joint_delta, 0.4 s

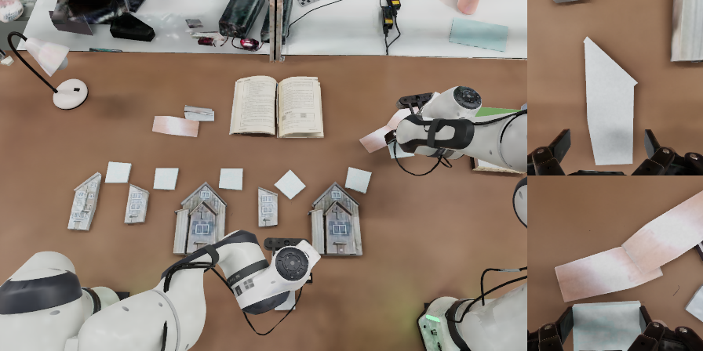R joints 10 21 0 -130 18 161 -22, 580 -426 68, 19 12 -97, 26 -96 -7, 77. L joints -117 29 37 -121 -27 140 -62, 100 -38 69, 0 1 -100, 1 -100 -1, 87. Camera 1 4 1129, 38 2 -93, 3 -100 -1

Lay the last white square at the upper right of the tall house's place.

R503461466447473478541460
